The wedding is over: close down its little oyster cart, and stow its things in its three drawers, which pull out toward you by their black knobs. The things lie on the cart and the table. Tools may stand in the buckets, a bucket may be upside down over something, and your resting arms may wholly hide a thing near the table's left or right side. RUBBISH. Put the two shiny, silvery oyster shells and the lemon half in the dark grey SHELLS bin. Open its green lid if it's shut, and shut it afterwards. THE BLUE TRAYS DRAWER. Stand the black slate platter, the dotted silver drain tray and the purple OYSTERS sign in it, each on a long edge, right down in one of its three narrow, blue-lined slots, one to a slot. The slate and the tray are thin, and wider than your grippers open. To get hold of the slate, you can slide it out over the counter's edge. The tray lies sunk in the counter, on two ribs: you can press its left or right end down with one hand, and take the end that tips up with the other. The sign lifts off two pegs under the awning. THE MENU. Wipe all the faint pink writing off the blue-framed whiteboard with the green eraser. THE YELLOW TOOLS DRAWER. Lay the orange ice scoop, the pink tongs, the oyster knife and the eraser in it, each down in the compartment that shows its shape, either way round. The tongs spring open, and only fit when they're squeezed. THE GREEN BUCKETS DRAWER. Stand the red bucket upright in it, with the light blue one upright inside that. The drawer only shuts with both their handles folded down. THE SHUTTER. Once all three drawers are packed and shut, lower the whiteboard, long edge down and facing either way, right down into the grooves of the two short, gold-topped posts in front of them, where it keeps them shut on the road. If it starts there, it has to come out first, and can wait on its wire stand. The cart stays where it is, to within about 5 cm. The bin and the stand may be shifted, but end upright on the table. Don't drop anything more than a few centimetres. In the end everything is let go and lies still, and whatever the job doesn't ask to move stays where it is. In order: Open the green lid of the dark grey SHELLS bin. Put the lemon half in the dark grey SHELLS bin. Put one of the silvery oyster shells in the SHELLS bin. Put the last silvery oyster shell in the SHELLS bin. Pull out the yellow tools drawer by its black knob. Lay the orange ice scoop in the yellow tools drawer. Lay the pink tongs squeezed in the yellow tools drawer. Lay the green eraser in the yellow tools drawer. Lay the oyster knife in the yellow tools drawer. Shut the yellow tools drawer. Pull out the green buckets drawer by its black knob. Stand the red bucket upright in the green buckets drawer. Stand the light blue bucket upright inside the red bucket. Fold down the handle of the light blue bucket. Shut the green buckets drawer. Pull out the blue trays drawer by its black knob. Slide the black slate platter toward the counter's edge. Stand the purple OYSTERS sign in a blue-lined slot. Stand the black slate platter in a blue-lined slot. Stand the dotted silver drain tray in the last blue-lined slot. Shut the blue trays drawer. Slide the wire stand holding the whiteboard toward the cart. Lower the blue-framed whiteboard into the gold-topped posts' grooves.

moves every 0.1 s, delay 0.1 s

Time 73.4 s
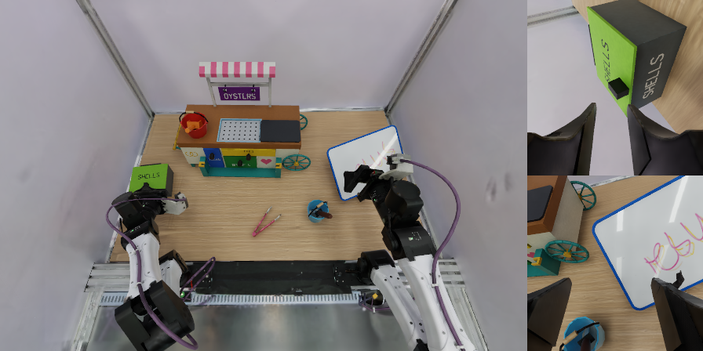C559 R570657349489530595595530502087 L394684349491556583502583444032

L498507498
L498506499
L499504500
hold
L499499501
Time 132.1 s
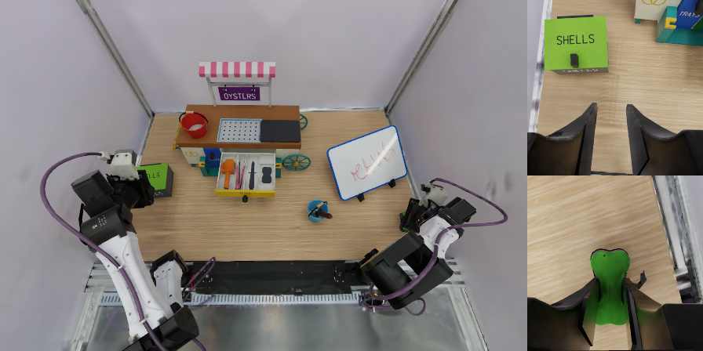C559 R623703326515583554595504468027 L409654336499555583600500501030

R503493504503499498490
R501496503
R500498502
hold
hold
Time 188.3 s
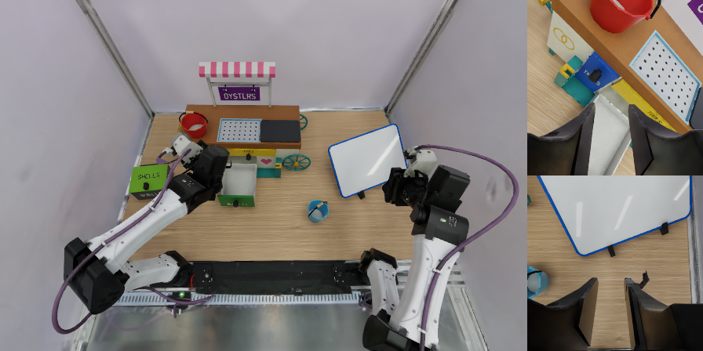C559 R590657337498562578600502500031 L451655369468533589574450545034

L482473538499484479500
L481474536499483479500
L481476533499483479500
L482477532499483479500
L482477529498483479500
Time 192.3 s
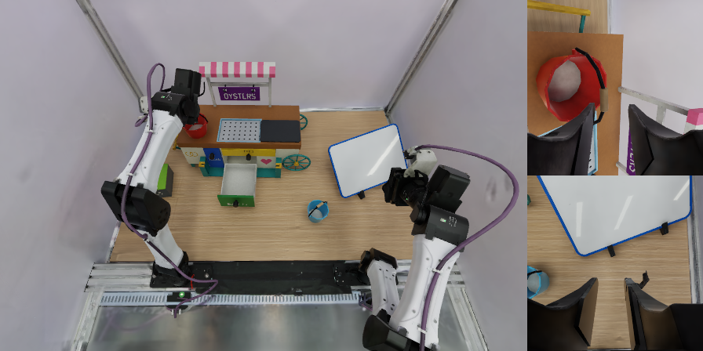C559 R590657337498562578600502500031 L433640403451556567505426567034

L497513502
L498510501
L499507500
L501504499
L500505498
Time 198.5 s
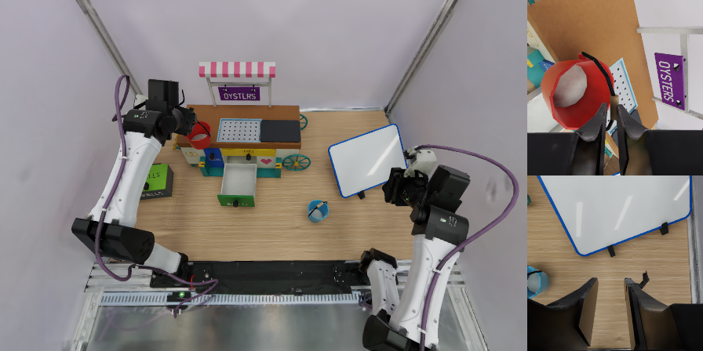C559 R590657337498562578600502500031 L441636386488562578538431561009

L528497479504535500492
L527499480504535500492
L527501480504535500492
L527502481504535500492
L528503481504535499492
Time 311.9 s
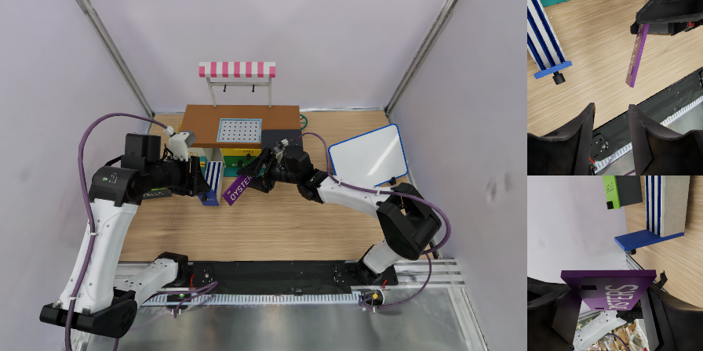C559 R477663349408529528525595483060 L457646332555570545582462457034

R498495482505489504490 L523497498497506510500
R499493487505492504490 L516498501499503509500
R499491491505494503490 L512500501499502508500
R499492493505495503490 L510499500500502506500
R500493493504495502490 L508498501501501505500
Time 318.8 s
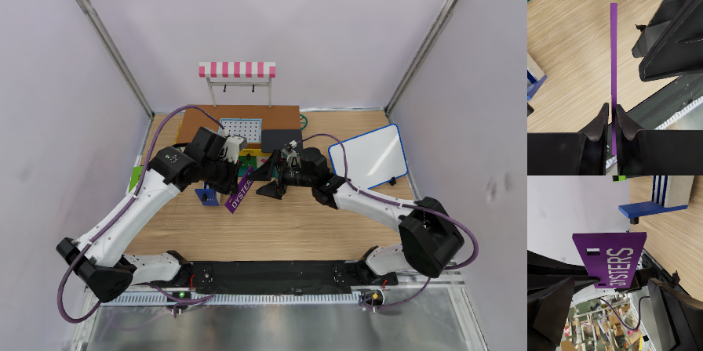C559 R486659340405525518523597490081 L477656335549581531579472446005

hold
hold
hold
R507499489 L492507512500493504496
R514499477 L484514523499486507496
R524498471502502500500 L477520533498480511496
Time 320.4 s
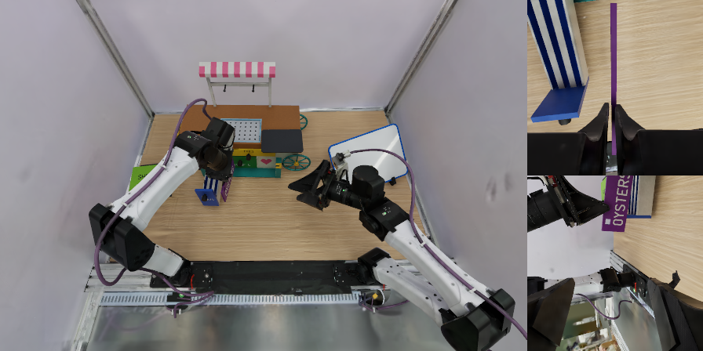C559 R519653332415529545532595500081 L465670353515592537598491482005

R547508504502514487500 L483502521503491504496
R547506504502513487500 L483502522503493503496
R546502502503512488500 L482502522504495502496
R545496501504511489500 L482502523504497502496
R544492500505509489500 L482502522504498501496
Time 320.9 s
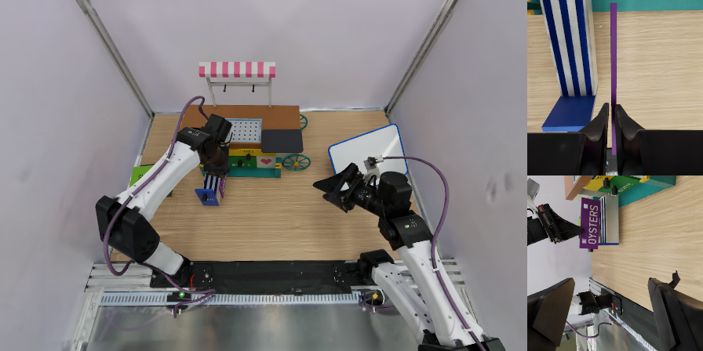C559 R539656335432536564544590496081 L461672358509592538599494491005

R542491499505508490500 L482503521503500502496
R541490498506507490500 L481503517503501502496
R540492498505507490500 L481502512502502501496
R538490497506506490500 L482501509502502501496
R538488497506505490500 L481502505
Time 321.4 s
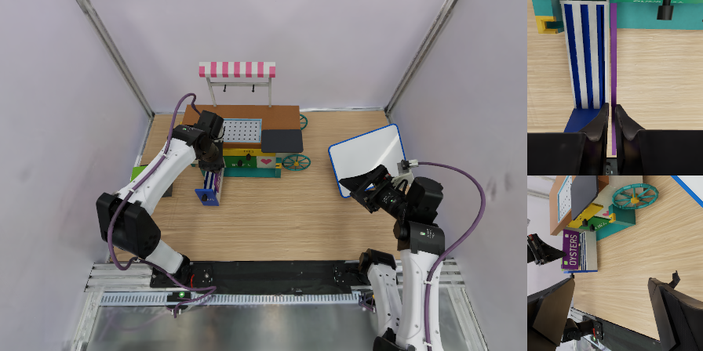C559 R561654337454538580555583492081 L454673364507591540600495494005

R538488498506505491500 L480503503
R537489499506505491500 L480504500
R533490500505503493500 L482505499
R528490501505502493500 L485503498
R522489501505501494500 L488501498502503500496
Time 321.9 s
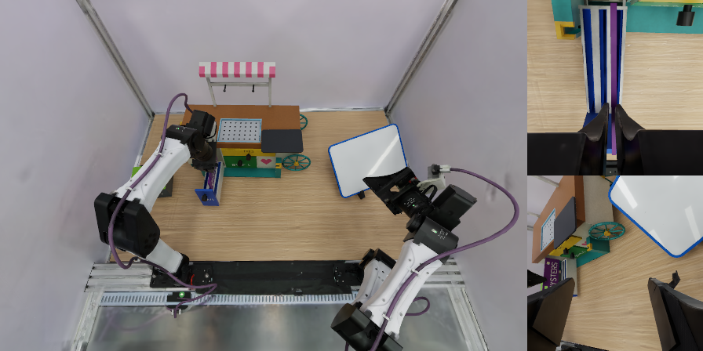C559 R577653337470537588563577489081 L450676365506592539600496494005

R518489502504500495500 L490499499503502500496
R514489502504500497500 L490498499503502500496
R512489502503500498500 L491498499503502500496
R509490502 L492498499
R505490503 L492501498
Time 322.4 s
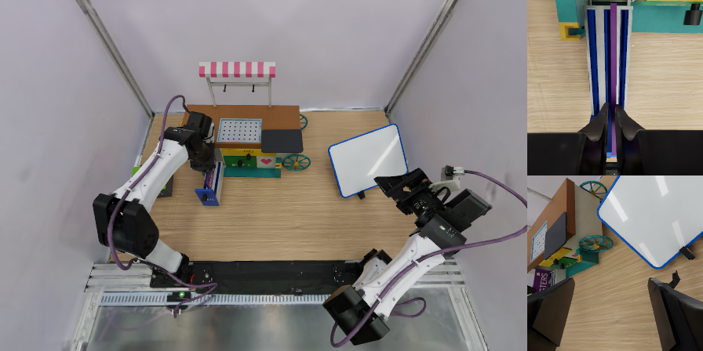C559 R584652337477535591567573489081 L448677365506592539600496493005

R502490503 L493503498
R500491502 L494506498
R500491502 L494506498
R500491502 L494504499
R500491502 L494500500
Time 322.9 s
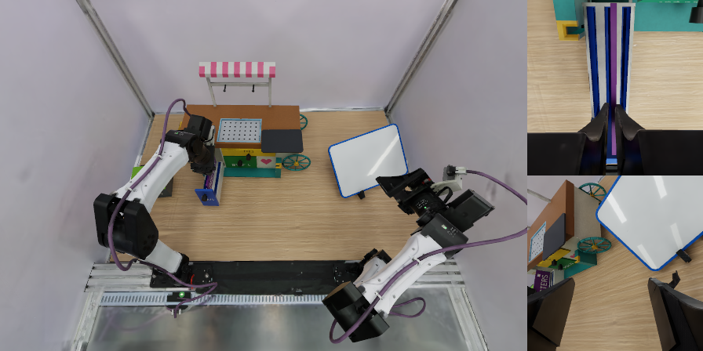C559 R585652337477535591568573490081 L448680364506592539600496492005

R500493502 L494497500
R500497501 L494496500
L494496499
L494497498
L495497499
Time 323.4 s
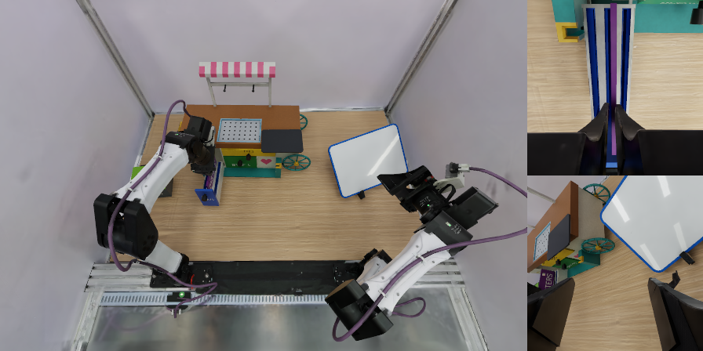C559 R585650338475534591567574491081 L447680364507591540600496492005

L497498500
hold
hold
hold
hold
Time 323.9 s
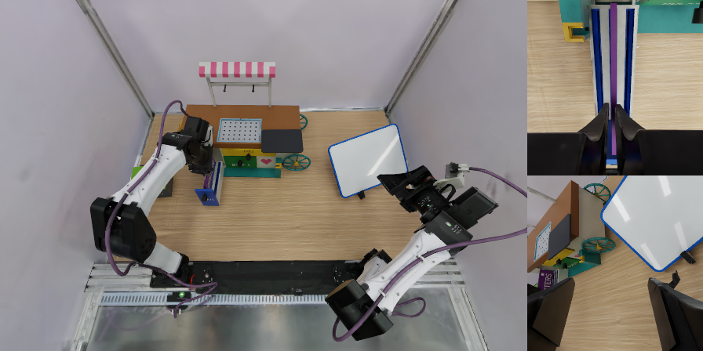C559 R585650338475534591567574491081 L446679364507591541600496491005

L500505500
L500508500499499500496
L500507500
L500507501
L500508503
L500509502
L500510502499498500496
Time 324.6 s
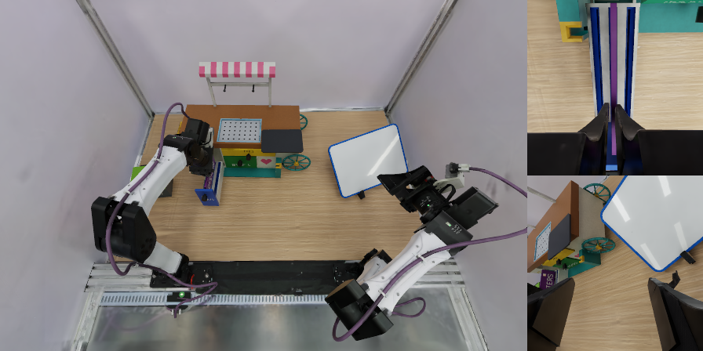C559 R585650338475534591567574491081 L446682364507591541600496491005

L501510502
L501510502
L501508502
L501507502
L501506501
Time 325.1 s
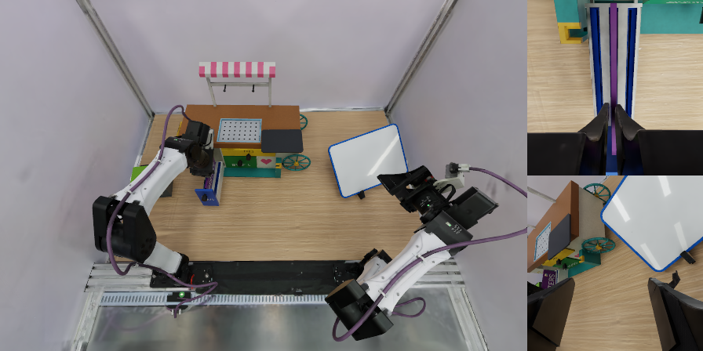C559 R585650338475534591567574491081 L446683364507591541600496491005

L501506501
L501505502
L501505501
L501505501
L501504501
L501502501
hold
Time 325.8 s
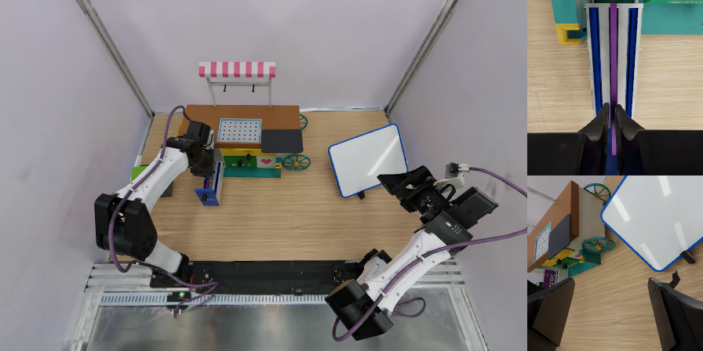C559 R585650338475534591567574491081 L446685364507591540600496492005

hold
hold
hold
L500506500
L500512499502500500496
L500517498
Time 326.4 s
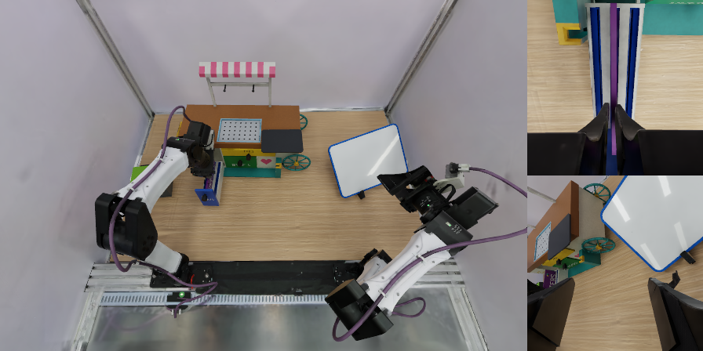C559 R585650338475534591567574491081 L446685364506591540600497493005

L500515498
L500509500504500500496
L500506501504500500496
L500507500505501500496
L499506500504501500496
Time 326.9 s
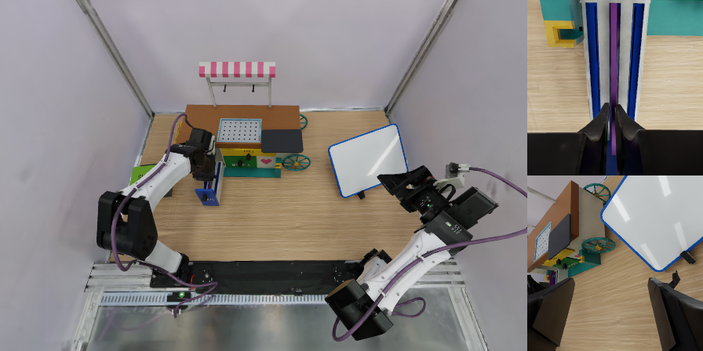C559 R585650338475534591567574491081 L446692364506591541600496493005

L499505499504501500496
L499503499504501500496
L499502498504501500496
L499502498
L499501498
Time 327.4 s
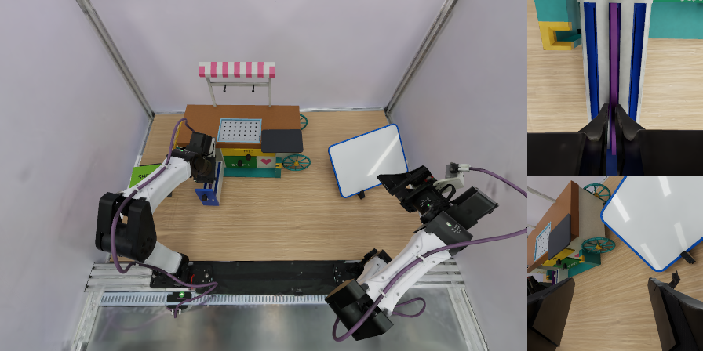C559 R585650338475534591567574491081 L446694364507589544600496493005

L500500498
L499500498
L499500497
L499500498
L499500498
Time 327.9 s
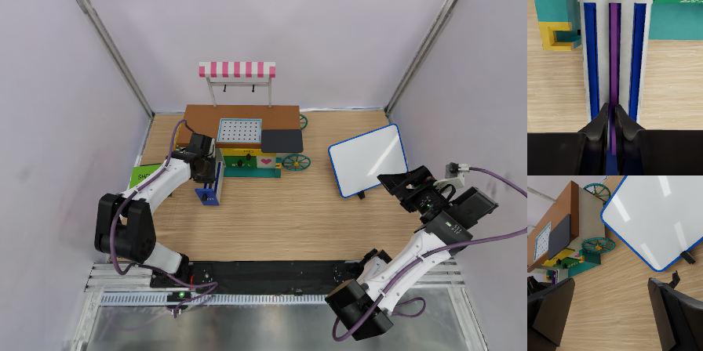C559 R585650338475534591567574491081 L446694364507589545600496493005

L499499498
L500499498
L500499498
L500499498
L500499498
L500499498
L499499498499500501514
L499499498499500501514
L500499499500500501513
hold
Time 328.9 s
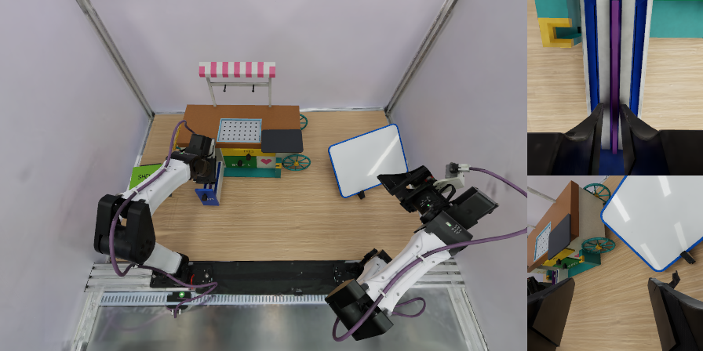C559 R585650338475534591567574491081 L446694363507589545600496493017

hold
hold
hold
L504482501502501501500
L508465500503503503500
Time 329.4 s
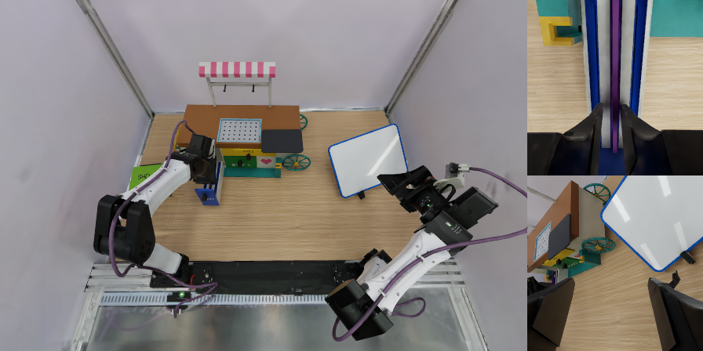C559 R585650338475534591567574491081 L446694363506589545600497492018

L517458501508507507505
L524456505514510510505
L526467503516512514507
L524476503515512516500
L521479507517512517505
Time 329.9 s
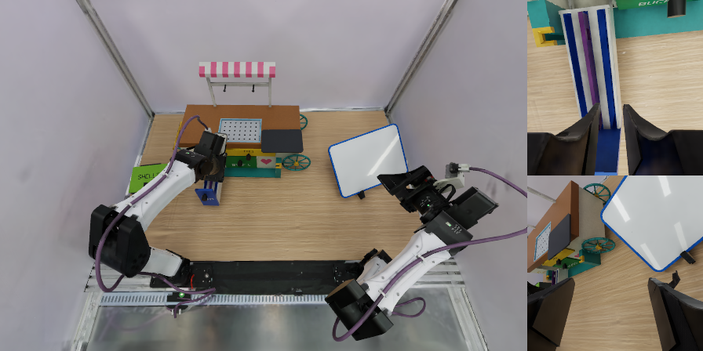C559 R585650338475534591567574491081 L456682361504584555597510478025

L520479510519512517500
L521479512521512517505
L522482512521512517500
L521486511520512517506
L521488511520512517500
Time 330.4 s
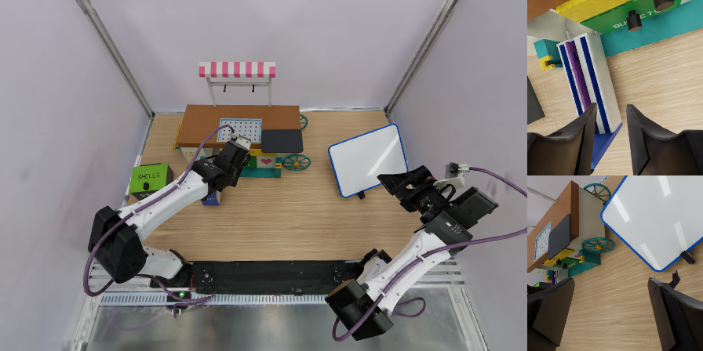C559 R585650338475534591567574491081 L466676362501572570587534464031

L522489511521512517506
L523489512521512517500
L525489512521513516506
L526490513521513516500
L527492512521513517506
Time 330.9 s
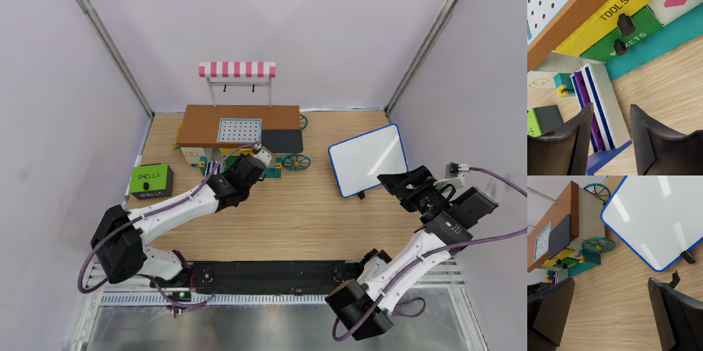C559 R585650338475534591567574491081 L475674362504557582572555458038

L528495511521513517500
L529495510521513517505
L529493510521513516500
L530491510521513515506
L531490510521514515500
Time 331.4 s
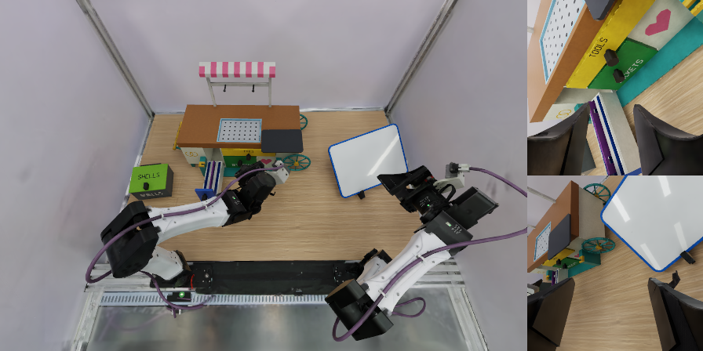C559 R585650338475534591567574491081 L485674363511541591550577459045

L532489509521514515500
L532489507521515514500
L533488506521515514500
L534488505521516514500
L537486504521517514500
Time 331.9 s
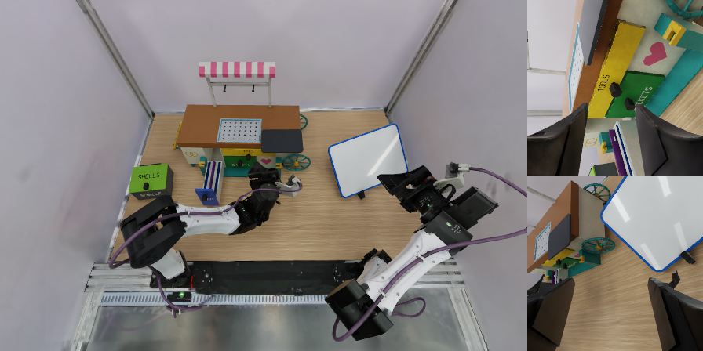C559 R585650338475534591567574491081 L496673365522523595524593472049

L538486503520518514500
L539484502520519514500
L538483501519518513500
L531486501515515510500
L527486505513513507500
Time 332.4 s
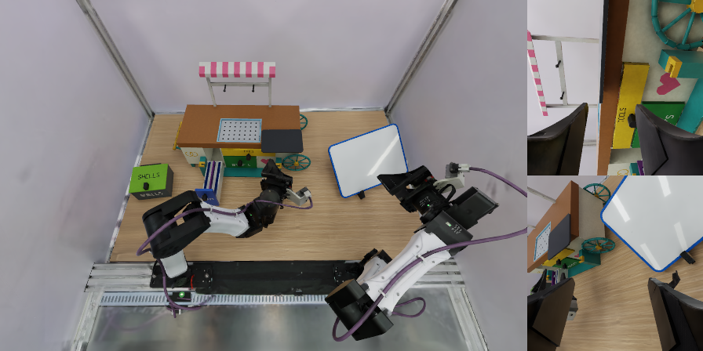C559 R585650338475534591567574491081 L506671366534513593503599485049

L524486509511511504500
L522487511509509502500
L517489514507506500500
L512489515505505498500
L508491517504503497500
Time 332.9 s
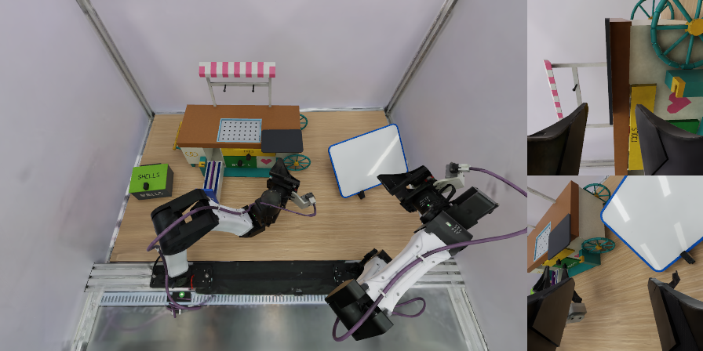C559 R585650338475534591567574491081 L513669366543509590493600493049

L506492518504502497500
L506493517503502497500
L506494517503502497500
L506494514503502497500
L506495512503502497500
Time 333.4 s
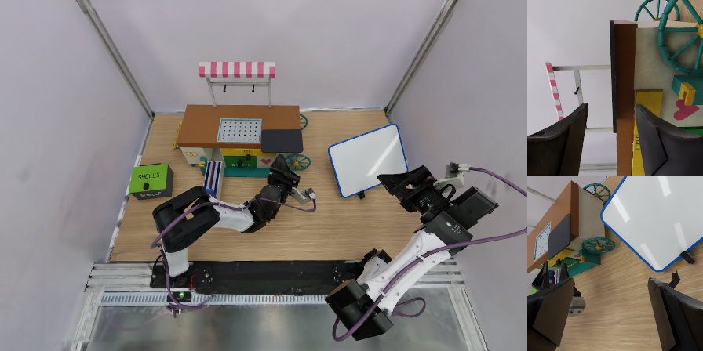C559 R585650338475534591567574491081 L513668370543508590494600494049

L506496509502502498500
L506495508502502498500
L505495508502502497500
L505495508502502497500
L504496507502502498500
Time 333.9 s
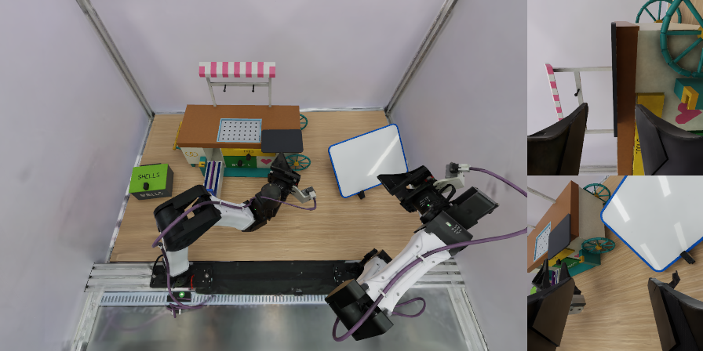C559 R585650338475534591567574491081 L513668371544507589494600495049

L502497504
L502497501
L501497500
L500498500
hold
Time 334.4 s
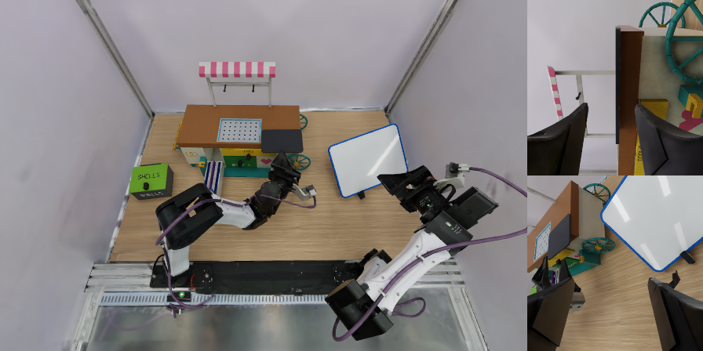C559 R585650338475534591567574491081 L514667373546506589495600496049

hold
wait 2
L499501508
L498501514500498501500
L498501515
L498502514
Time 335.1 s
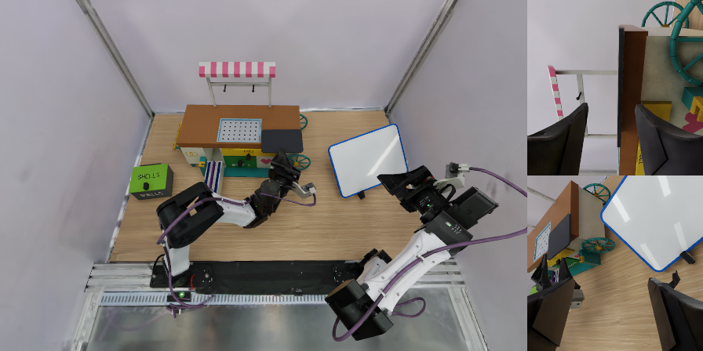C559 R585650338475534591567574491081 L514667375545504589496600497049

L499504511
L500504511
L500504510
L501506508
L502507507
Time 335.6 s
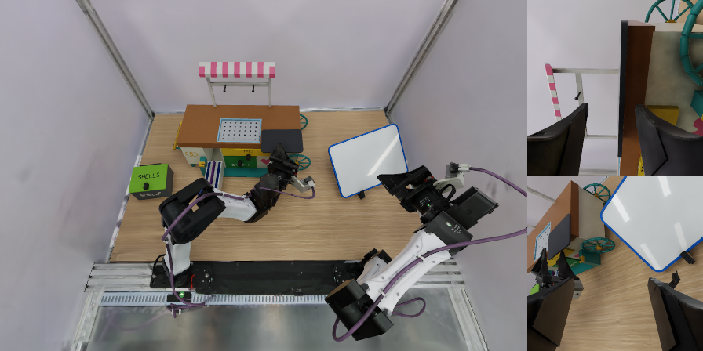C559 R585650338475534591567574491081 L513666380544504590497600498049

L503509507
L502509507
L501506505
L501503502
L501501501
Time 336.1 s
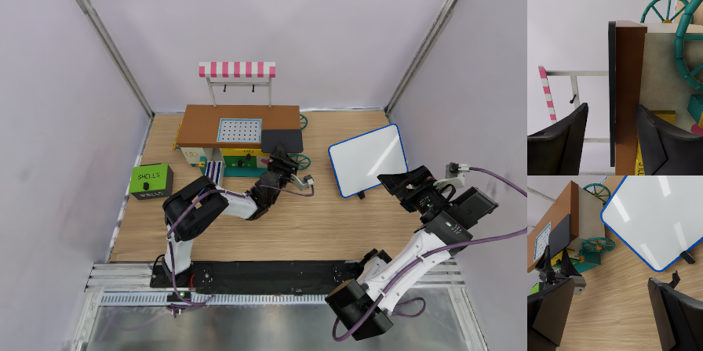C559 R585650338475534591567574491081 L513669382544505590495600497049

L502501500
hold
L501502500
L501502500
L500503500
L500503500
L500502500
L500502500
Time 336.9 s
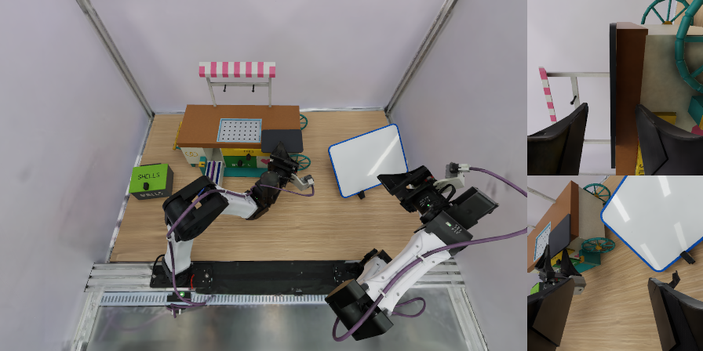C559 R585650338475534591567574491081 L513669382544505589495600497049

L500501500499499500460
L500500500500499500460
L500500500500499500462
L499500500500499500491
L499502499
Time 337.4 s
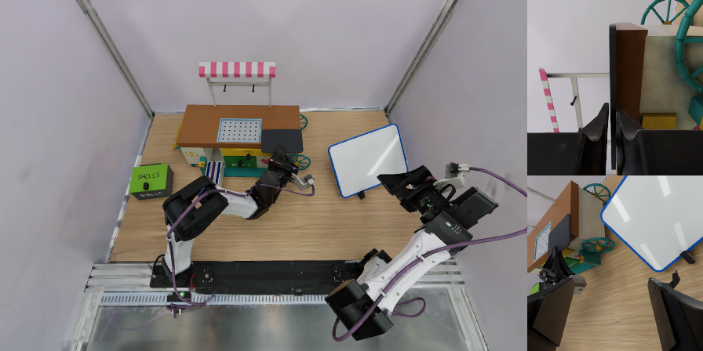C559 R585650338475534591567574491081 L514668383544505589495600497005

L499502499
L499502500
L498492500
L498482500
L499472500
L498463499
L497465499
L497467499502500497496
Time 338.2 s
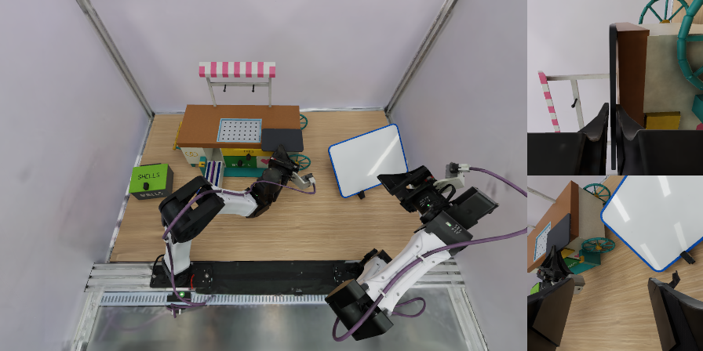C559 R585650338475534591567574491081 L514667383544511589490599493005

L497470499504500495496
L497470499504500494496
L498471498505500494496
L498470498505500494496
L499471498505500493496
